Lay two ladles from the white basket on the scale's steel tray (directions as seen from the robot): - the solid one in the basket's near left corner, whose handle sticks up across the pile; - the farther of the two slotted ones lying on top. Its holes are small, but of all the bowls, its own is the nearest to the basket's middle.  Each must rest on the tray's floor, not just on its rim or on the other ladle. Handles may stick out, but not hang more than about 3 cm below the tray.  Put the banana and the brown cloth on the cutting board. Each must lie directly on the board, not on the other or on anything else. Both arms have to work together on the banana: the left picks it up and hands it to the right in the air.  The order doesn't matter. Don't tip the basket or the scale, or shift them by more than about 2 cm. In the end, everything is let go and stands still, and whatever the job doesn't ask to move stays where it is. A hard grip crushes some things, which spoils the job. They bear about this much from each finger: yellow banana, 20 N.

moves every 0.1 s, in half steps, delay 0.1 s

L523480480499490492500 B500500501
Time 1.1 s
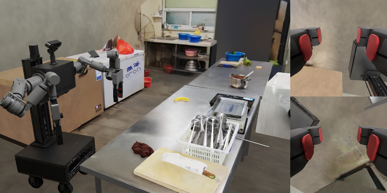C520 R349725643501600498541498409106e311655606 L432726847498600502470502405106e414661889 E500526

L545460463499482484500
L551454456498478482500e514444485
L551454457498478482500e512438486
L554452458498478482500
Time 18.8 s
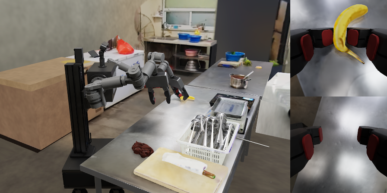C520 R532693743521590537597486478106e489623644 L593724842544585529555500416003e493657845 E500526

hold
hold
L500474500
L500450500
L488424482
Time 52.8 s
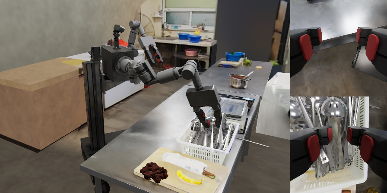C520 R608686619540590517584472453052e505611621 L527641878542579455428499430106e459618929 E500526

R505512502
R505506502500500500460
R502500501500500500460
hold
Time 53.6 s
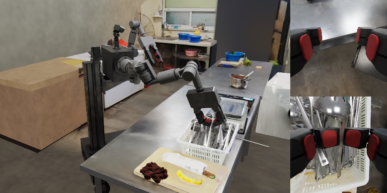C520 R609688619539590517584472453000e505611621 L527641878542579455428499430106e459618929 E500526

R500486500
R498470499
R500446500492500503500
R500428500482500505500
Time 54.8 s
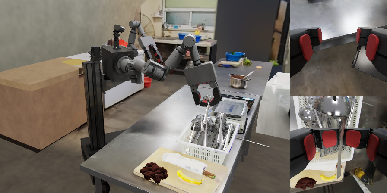C520 R602658624533594493586466462000e523606629 L527641879542579455429499430106e459618929 E500526

hold
R512500503e508498506
R544496515499502497500e527494519
R582494532496504494500e550492536
R615494551495506491500e568492554
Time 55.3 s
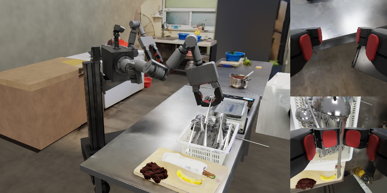C520 R608658625534594491585465461000e526605632 L527641878542579455428499430106e459618929 E500526

R638498573494506489500e579494573
R652504592494506489500e585498590
R653516614494504489500e584502607
R645528632492502488500e577510617
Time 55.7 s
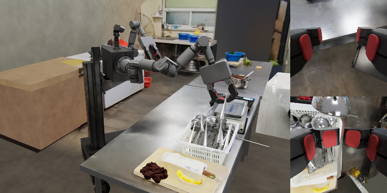C520 R638658642541590486580457458000e542604649 L527641878542579455428499430106e460618929 E500526

R628540645491500490500e565514623
R609548654492498492500e552516628
R587552653492498492500e539520625
R565552643492496492500e525522610
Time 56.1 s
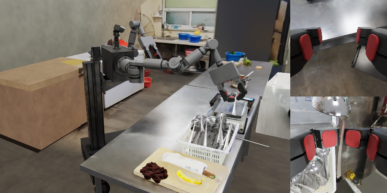C520 R664667672547586481576449460000e556607674 L527641878542579455428499430106e459618929 E500526

R545546625494494495500e514520592
R529536596495494496500e506514570
R514522557e502510538
R504508520e501504513
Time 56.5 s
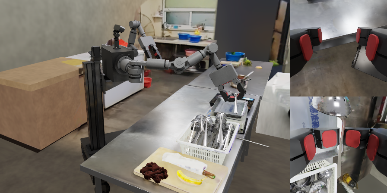C520 R673676697551583480576445465000e559610693 L527641879542579455429499430106e459618929 E500526

hold
hold
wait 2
R500510500
R500522500
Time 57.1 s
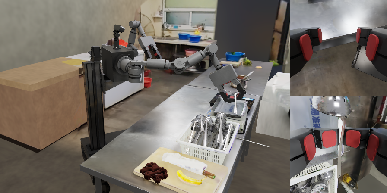C520 R673678698551583479576445465000e559611694 L527641879542579455429499430106e459618929 E500526

R501528498
R500528500
R500528500
R500528500
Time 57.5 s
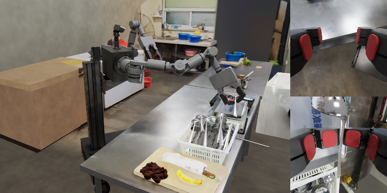C520 R673683698551583479576445465000e559615693 L527641879542579455429499430106e459618929 E500526

R500518500
R500514500
R500516500
R497508501500500500529
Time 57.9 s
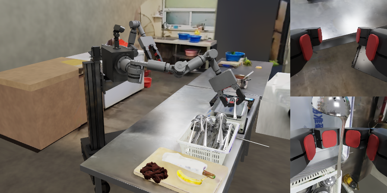C520 R673687698551583479576445465000e559618692 L527641879542579455429499430106e459618929 E500526

R497500501500500500529
R497492501500500500535
R495488502500500500512
R488474503500500500507
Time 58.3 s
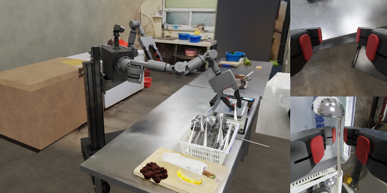C520 R673687698551583479576445465041e559618691 L527641879542579455429499430106e459618929 E500526

R483460508500500500508
R475444511500500500525
R470434513500500500526
R467426514500500500540
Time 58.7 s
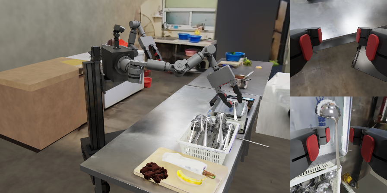C520 R668678700551583479576445465067e559615690 L527641879542579455429499430106e459618929 E500526

R463420514500500500540
R455428478499492497510
R446438440499484493500
R440444424499484493500
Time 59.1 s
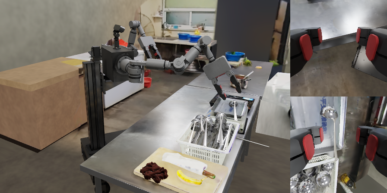C520 R660661699554582482576443469105e558611685 L527641879542579455429499430106e459618929 E500526

R441446423498484495500
R442444425498484495500
R441444425499484493500
R441442427499484493500
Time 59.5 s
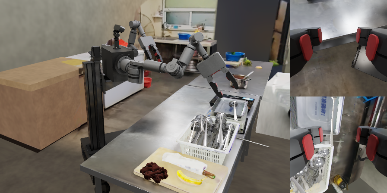C520 R647649682560579487576439479106e551611661 L527641879542579455429499430106e459618929 E500526

R441442427497484492500
R442444428496482494500
R441442425498482495500
R467466457500492496500
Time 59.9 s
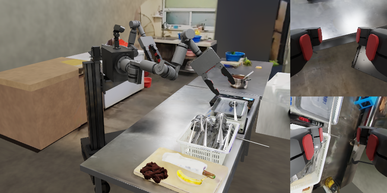C520 R635637667565576494575435491106e540608643 L527641879542579455429499430106e459618929 E500526

R492492490
hold
hold
hold
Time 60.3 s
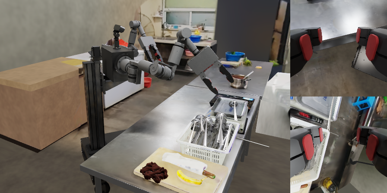C520 R632634663567574495574433492106e534607637 L527641878542579455428499430106e460618929 E500526

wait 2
R497494488e494496495
R490482454493502497500e476492480
R476468411485504493500e451488463
R460462375484506491500e427490448
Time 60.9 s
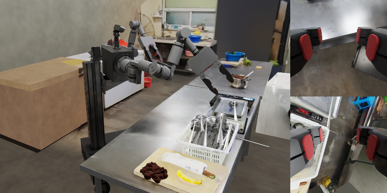C520 R630632657568573493573432494106e530607635 L527641879542579456429499430106e459618929 E500526

R440468346484510493500e403500439
R416490331483512494500e387516438
R399520334488512497500e371540442
R388556350495510502500e368564456
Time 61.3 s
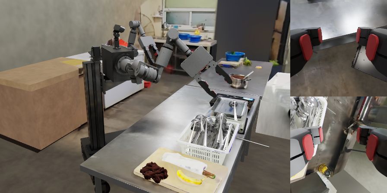C520 R616628624570568479569428498106e510609623 L527641879542579456429499430106e459618929 E500526

R383594379500506504500e372588473
R390624422508502506500e381608492
R407644469515496507500e398616513
R428648509517492506500e419618529
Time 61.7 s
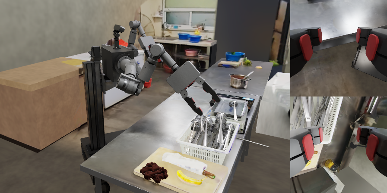C520 R592650602567571478572431495106e484628618 L527641879542579455429499430106e459618929 E500526

R449636541519490502500e440612541
R469612559518488499500e458596545
R485580557515490500500e475568537
R494546539509494500500e488538523
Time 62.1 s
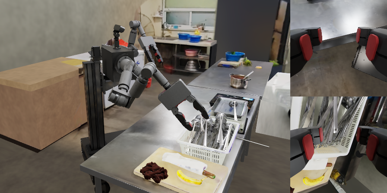C520 R581678610566575492574434492106e471649625 L527641879542579455428499430106e460618929 E500526

R498516514e495516511
hold
hold
hold
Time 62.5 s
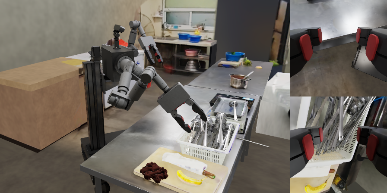C520 R581682614566575496574434492106e470654628 L527641879542579455428499430106e459618929 E500526

hold
R510506502500498500460
R519514502500498500460
R521516503500498500486
R519512502500498500493
R517514501
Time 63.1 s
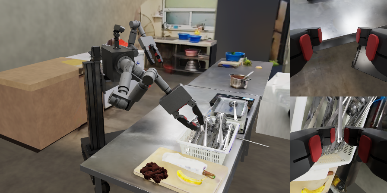C520 R585684614567574497574433493046e470654628 L527641879542579455428499430106e459618929 E500526

R518518499500500500488
R516518498500500500492
R516518498500500500505
R518518499500500500507
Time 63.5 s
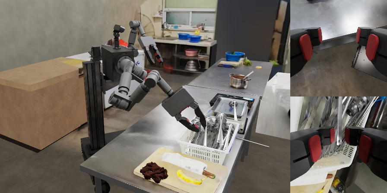C520 R588688614567574497574433493043e471655629 L527641879542579455428499430106e459618929 E500526

R513514499
R509510500
R509508500
R504504500500500500461
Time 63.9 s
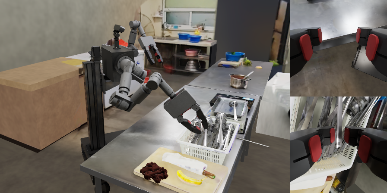C520 R591690614567574497574433493038e471656629 L527641879542579455428499430106e459618929 E500526

R500500500500500500463
R500500500
hold
hold
